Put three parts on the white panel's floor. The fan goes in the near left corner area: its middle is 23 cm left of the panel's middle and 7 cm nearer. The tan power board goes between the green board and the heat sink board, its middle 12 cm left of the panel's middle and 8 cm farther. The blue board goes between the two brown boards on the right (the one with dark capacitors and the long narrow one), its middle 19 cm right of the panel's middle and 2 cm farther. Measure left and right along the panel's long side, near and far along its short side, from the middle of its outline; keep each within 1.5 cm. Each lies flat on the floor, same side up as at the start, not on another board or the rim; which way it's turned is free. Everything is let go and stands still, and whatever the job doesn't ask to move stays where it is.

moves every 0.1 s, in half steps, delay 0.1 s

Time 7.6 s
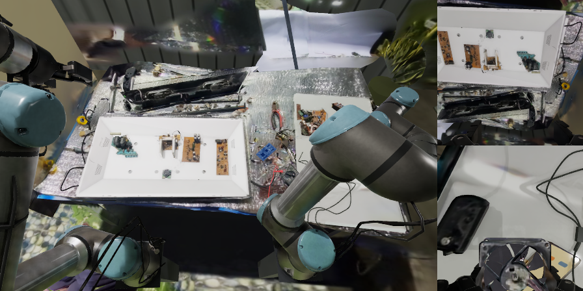C558 R656721389500600500405500469079 L408607364499587549400502495088

R500492502 L500492500
R500492502 L500492500
R500492502 L500492500
R498494502 L500490502
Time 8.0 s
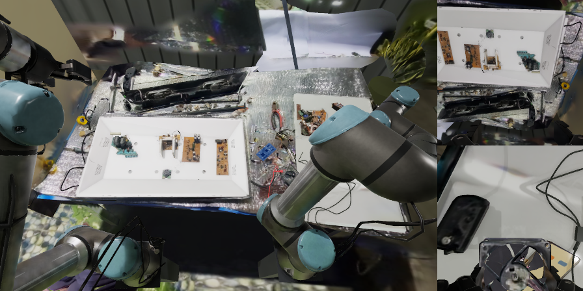C558 R656720389500600500405500469079 L408606364499587549400502495088

R498496502 L500490502
R498496502 L500490502
L500490500
L500492500
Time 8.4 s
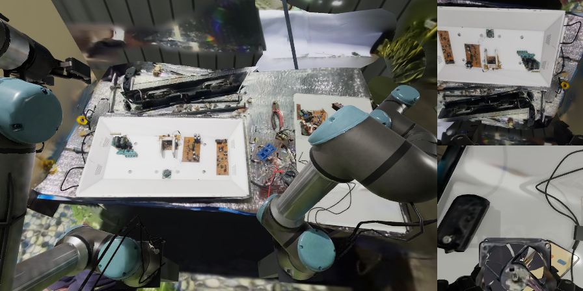C558 R655719389500600500405500469079 L408605364499587549400502495088

L500494500
hold
hold
hold
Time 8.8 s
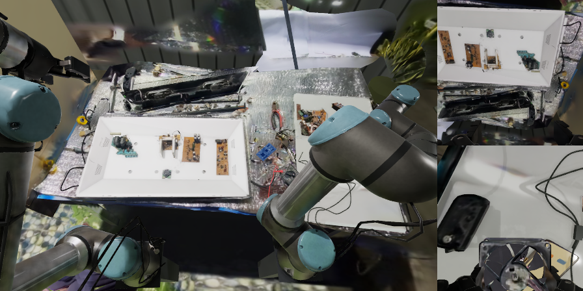C558 R655719389500600500405500469079 L408604364499587549400502495088

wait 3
R498500506
R489498519
R476498539500502500490
R458496566
R434496592500504502490
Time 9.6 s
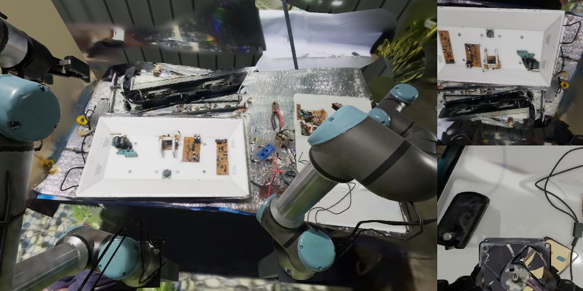C558 R654718391500600500405500470079 L408604364499587549400502495088

R409494619500506500490
R381492643500508500490
R350492663500508500490
R317494677500508500490
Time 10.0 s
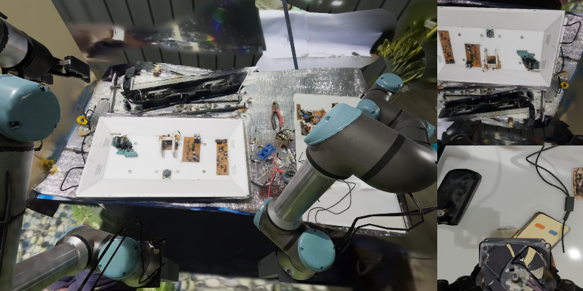C558 R644718405500600500404500472079 L408604364499587549400502495088

R351496639500506502490
R323496643500508502490
R289498647500508502490
R324498617500506500490
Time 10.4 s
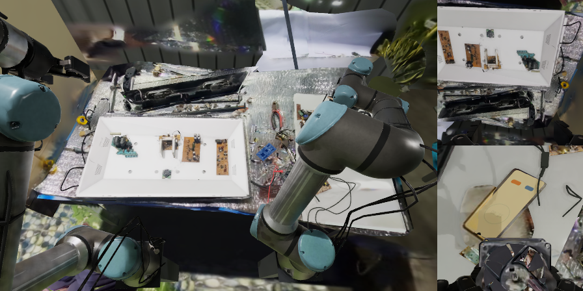C558 R625717424500600500403500475079 L408604364499587549400502495088

R280500627500508500490
R238502626500508500490
R284502599500508500490
R234506598500508502490
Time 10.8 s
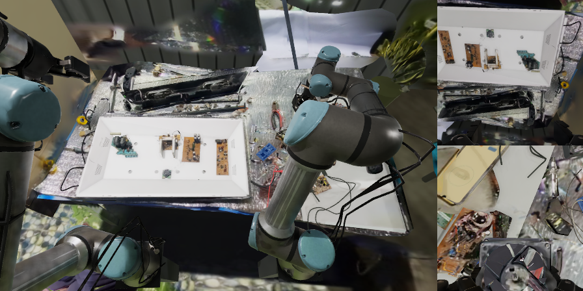C558 R599716439500600501402500478079 L408604364499587549400502495088

R299506568500506500490
R243508566500508502490
R301506546
R237508542500508502490
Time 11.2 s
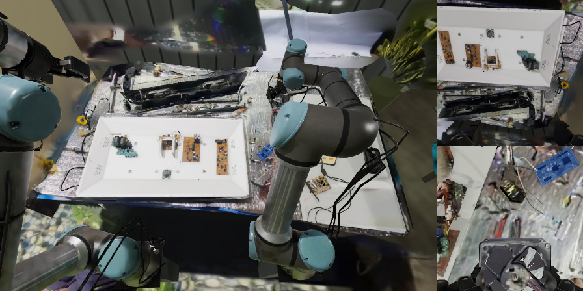C558 R571717450499600501402500481079 L408604364499587549400502495088

R294508527
R226510519500506500490
R287510509
R220512495498506500490
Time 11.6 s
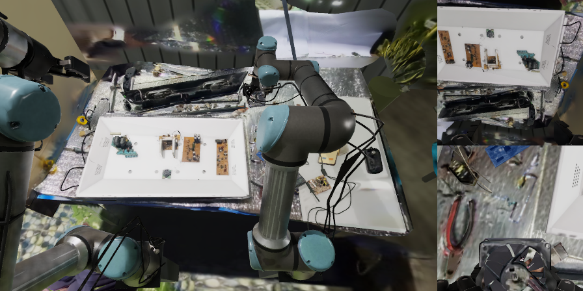C558 R538717454499600501401499484079 L408604364499587549400502495088

R284512491
R219516469498508500490
R284512469500506500490
R223516443500508500490
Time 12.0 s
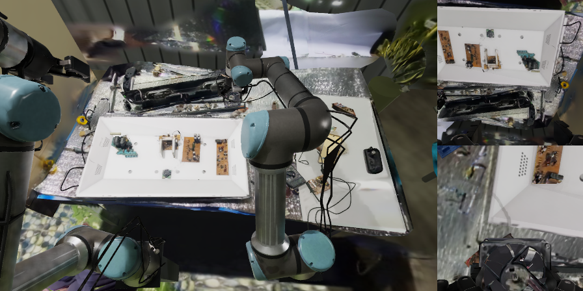C558 R513719453499600501401499486079 L408604364499587549400502495088

R287514451
R228518419500506502490
R292516431
R240520396498506502490
